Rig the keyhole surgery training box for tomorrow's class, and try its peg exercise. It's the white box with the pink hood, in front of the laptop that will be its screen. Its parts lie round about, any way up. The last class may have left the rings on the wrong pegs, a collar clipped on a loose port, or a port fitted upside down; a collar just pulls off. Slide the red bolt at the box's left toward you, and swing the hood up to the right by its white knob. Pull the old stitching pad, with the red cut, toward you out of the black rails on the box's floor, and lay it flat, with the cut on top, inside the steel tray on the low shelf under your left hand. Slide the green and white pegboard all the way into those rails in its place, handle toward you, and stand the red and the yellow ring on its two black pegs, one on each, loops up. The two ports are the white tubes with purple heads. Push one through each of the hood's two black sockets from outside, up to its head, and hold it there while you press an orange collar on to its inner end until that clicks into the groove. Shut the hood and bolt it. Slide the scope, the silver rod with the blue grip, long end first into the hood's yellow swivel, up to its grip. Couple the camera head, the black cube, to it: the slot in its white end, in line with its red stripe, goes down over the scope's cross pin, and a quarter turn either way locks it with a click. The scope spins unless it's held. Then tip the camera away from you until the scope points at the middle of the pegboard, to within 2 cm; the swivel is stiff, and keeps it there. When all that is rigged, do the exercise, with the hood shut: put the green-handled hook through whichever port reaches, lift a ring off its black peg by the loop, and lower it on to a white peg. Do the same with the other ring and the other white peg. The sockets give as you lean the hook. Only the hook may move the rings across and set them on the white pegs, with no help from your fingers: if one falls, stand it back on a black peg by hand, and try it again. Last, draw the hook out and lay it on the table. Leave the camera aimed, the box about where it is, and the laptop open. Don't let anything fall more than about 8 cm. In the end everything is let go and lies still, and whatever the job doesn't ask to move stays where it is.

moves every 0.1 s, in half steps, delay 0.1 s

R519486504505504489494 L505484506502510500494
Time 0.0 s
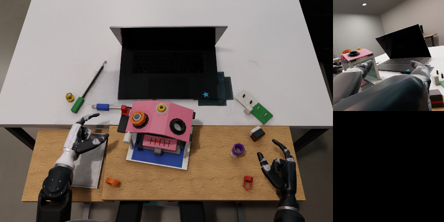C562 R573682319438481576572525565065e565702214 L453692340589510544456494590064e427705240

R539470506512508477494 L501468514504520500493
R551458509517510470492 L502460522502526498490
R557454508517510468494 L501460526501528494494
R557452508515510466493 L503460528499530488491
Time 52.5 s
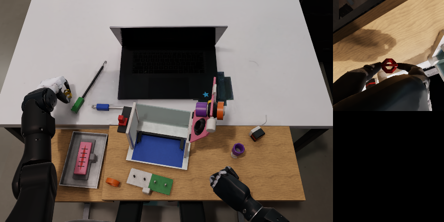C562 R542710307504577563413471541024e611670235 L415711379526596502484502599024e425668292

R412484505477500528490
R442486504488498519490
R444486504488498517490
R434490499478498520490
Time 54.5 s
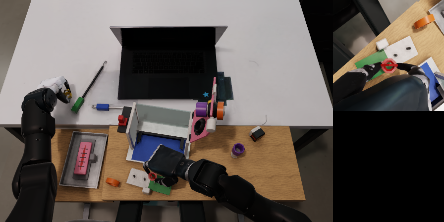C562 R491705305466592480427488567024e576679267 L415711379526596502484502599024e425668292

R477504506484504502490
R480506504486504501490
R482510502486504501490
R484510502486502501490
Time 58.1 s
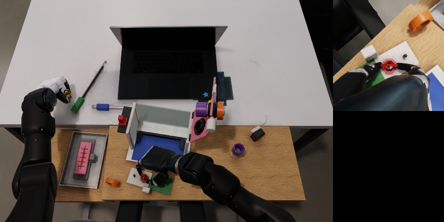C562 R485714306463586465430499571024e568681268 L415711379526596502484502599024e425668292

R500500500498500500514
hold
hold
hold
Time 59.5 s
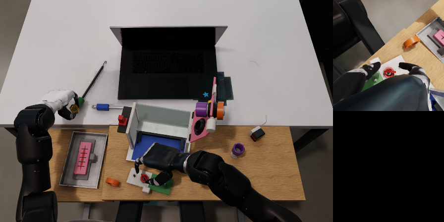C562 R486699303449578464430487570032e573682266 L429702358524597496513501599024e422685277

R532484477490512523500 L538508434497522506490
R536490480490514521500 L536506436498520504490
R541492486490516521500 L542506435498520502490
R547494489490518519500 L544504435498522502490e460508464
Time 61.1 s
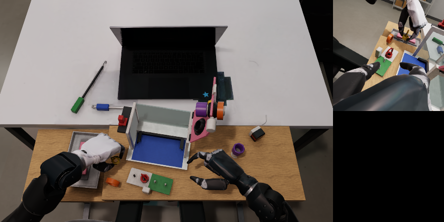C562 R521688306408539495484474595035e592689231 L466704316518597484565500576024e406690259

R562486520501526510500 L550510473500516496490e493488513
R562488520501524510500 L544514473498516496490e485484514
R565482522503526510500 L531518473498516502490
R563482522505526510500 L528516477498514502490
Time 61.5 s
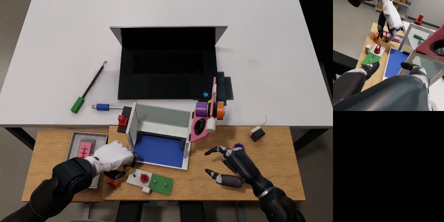C562 R533684311406532512503472596037e594690225 L475707310518597481573500569024e407689261

R564482520505524510505 L519510486498508500490
R568480519503526510505 L510502495e491488509
R566482519503526508500 Le485484510
R566482517505526508500
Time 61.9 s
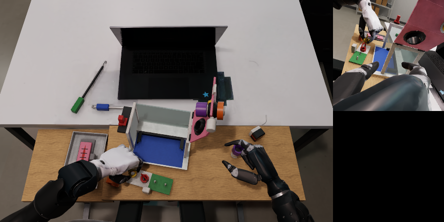C562 R545680315408525529521469593039e594690221 L478708308517596480576500565024e407689261

R568480515507526509500
R566480515505524510500
R566482513505524510500
R570478513507526509500
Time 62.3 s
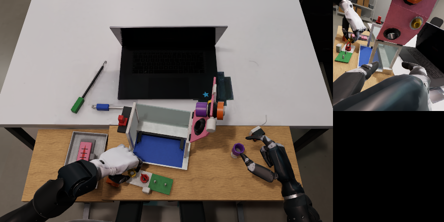C562 R559674319413517546539466586039e594690218 L478708308517596480576500565024e406688262

R568480513507526509500
R567480511507526509500 Le490490505
R569478509507526511500 Le490490505
R567480507505524510500
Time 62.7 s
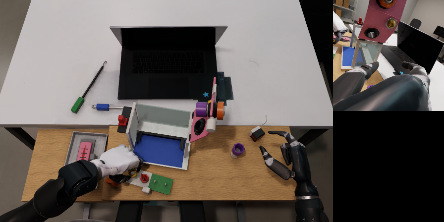C562 R571670321420510560553464577039e593690217 L478708308517596480576500565024e405687263

R567480505507524509500
R569478505507526509500e484510500
R563480504507524509500
R540488502505516508500
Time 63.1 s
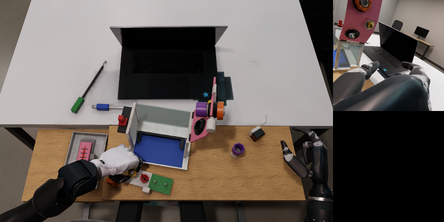C562 R584665322431502572567464565039e592691217 L478708308517596480576500565024e405687263

R532490501505512506500
R532490501505512506500
R532490501503512506500
R526492501502510504500
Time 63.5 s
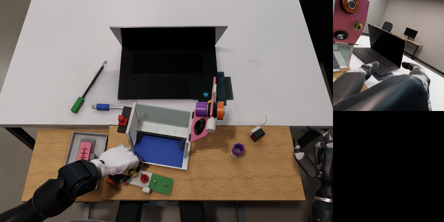C562 R592663322438497578574465557039e591692217 L478708308517596480576500565024e405687263

R522492500502508504500
R518494500502506504500
R516494500502506504500
R516494500502506502500
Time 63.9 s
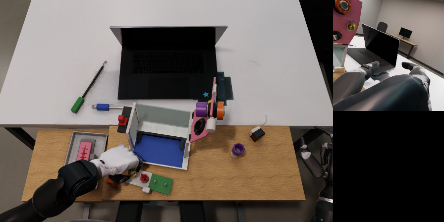C562 R595662322441495581577466554039e590692217 L478708308517596480576500565024e405687263

R516494502502506502500
R516496502502506502500
R510496501
R504498502
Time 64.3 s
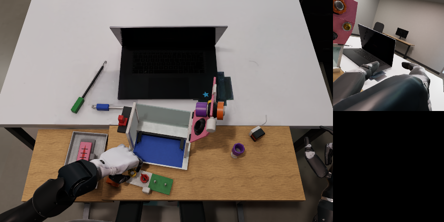C562 R597661322444494582579466551039e590693217 L478708308517596480576500565024e405687263

hold
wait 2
L502510498502500498490
L506520497
L503522494
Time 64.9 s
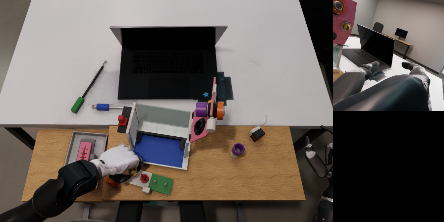C562 R598661322444493583579466551040e590693217 L478709308519596481576498565024e405687262

L502522496
L502518498
L500520498
L500518498
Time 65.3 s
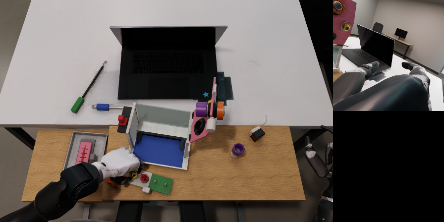C562 R598661322444493583579466551040e590693217 L478712307519596480576499565024e405688261

L500518500
L500514500
L500508498
L500504498
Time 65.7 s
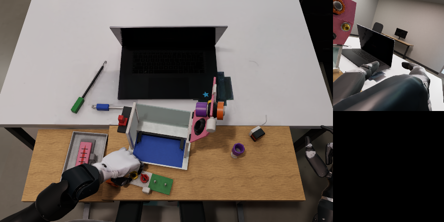C562 R598661322444493583579466551040e590693217 L478714307518596480576499565024e405689260

hold
hold
L502502500502500500518
L502502500502500500518
L500500500500500500514
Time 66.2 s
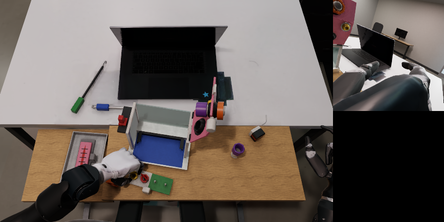C562 R598661322444493583579466551040e590693217 L478715307518596481576499565027e405689259

L500500500
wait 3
L494474505
L489448509504500500500
L489444511520504502500
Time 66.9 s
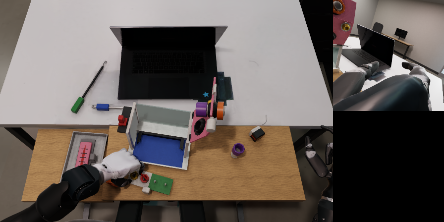C562 R598661322444493583579466551040e590693217 L478713307518596480576499565030e405689259

L487454511534506503500
L492470503538508502500
L498480496536508502500
L503490488534508503505
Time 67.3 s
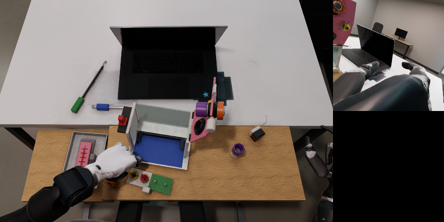C562 R598661322444493583579466551040e590693217 L477704310517599502578485561030e401687259

L505492485534508503505
L506496483534510503500
L508498481534512503500
L508500479532512503500
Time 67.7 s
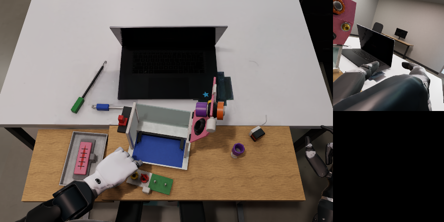C562 R598661322444493583579466551040e590693217 L478701309516595527582472550032e400689253

L508502477533512505500
L508502475533512507500
L509504471531514507500
L511506469531514507505
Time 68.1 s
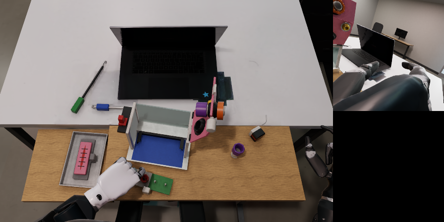C562 R598661322444493583579466551040e590693217 L480700306516585550587464535032e398691246

L509510469531514509505e498510458
L511512469529514511500
L509512469527514513500
L511514469527516513500
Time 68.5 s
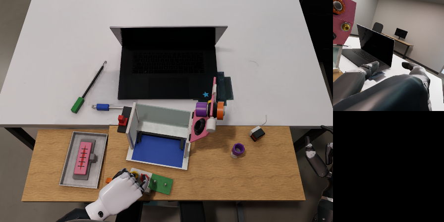C562 R598661322444493583579466551040e590693217 L482699301516572567592463517034e397692239

L511514469529518513500
L507518469528516515500
L507518469528516517500
L507518471528516517500
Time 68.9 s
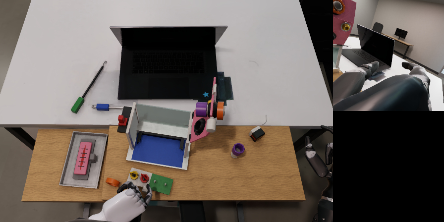C562 R598661322444493583579466551040e590693217 L484700295519557580596471498034e396692235

L507518473528516517500
L506524477526516517500
L504524481524516518500
L501518490515510513500
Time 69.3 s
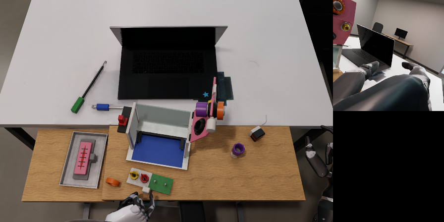C562 R598661322444493583579466551040e590693217 L486704290522543588597485483035e394691234

L500516496509506509500
L500514500509506509500
L500516500509506509500
L500516500509506509500
